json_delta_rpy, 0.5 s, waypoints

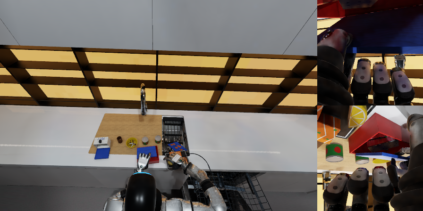R 242 -124 119, -1 54 -84, -74 -57 -36, 57, tips -11 -60 143, -10 -133 145, 3 -82 91, 19 -84 92, 32 -91 84. L 307 6 79, 70 -37 -61, 63 -10 77, 8, tips 0 91 134, 0 114 136, 6 89 85, 19 95 85, 32 100 78. Camera -66 -42 963, 71 -1 -71, 1 -100 3

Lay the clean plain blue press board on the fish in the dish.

{"right": {"position": {"x": -0.1, "y": 0.1, "z": -0.1}, "rotation": {"roll": 0.2, "pitch": -0.1, "yaw": -0.2}, "grip": 0.74, "thumb": {"thumb_x": 0.4, "thumb_y": -1.4, "thumb_z": 0.0}, "index": {"index_x": 0.6, "index_y": 1.3, "index_z": 0.0}, "little": {"little_x": 0.0, "little_y": 0.0, "little_z": 0.1}}, "left": {"position": {"x": -2.3, "y": -5.7, "z": 4.9}, "rotation": {"roll": -0.7, "pitch": -0.5, "yaw": -0.8}, "grip": 0.00, "thumb": {"thumb_x": -0.1, "thumb_y": -0.4, "thumb_z": 0.2}, "index": {"index_x": 0.0, "index_y": 0.1, "index_z": 0.1}, "ring": {"ring_x": 0.0, "ring_y": 0.0, "ring_z": -0.1}}}
